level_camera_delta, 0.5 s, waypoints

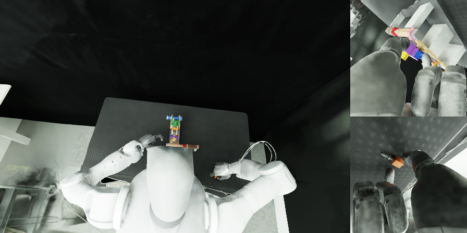R 307 1228 124, -7 98 -17, 91 -1 -42, 26, tips -42 -80 196, -39 -111 195, -21 -77 97, -3 -80 91, 17 -87 79. L -69 1119 326, 71 70 -6, 3 5 100, 33, tips -45 80 195, -43 120 195, -20 80 100, 0 82 92, 19 85 84. Camera 1242, 2 90 43, 100 -2 0

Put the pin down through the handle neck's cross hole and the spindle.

R500504499501500500490t501497499i501503499m500500500 L500500500500500500503t500500500i500500500r500500500l500500500
